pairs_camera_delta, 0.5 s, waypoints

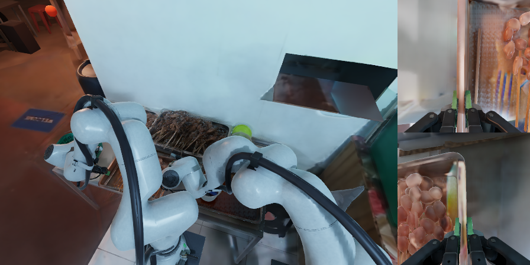R -161 241 1107, -15 18 97, 93 37 8, 12. L -523 230 1124, 33 43 84, 94 -2 -35, 13. Camera 1055, 0 -66 -75

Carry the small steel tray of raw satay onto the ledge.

R: position x=+2 y=-17 z=-3 rotation rx=+1.4 ry=-0.7 rz=-0.8 grip=-12 | L: position x=+0 y=-11 z=-9 rotation rx=+0.4 ry=-0.9 rz=+0.4 grip=-13
